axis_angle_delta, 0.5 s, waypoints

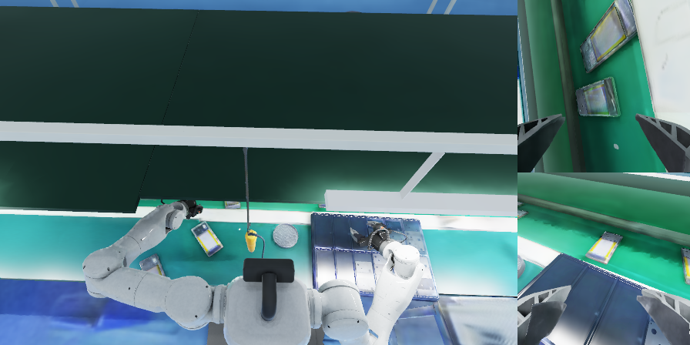R 362 -405 151, 76 32 -56, 40 -92 3, 79. L 515 324 94, 71 -27 -65, -63 17 -76, 78. Camera -121 19 1244, 57 2 -82, 4 -100 0

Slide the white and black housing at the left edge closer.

left position: -1.5 0.1 0.9; gripper: 7.8
